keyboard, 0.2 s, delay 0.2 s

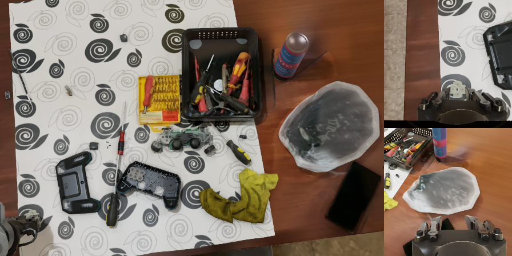R 434 998 194, -26 83 50, 87 -2 49, 48. L -386 1160 95, -2 96 29, 100 0 7, 31. Camera 1172, 0 96 26, 100 0 0

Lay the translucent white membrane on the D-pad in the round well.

R> x1 L> x7
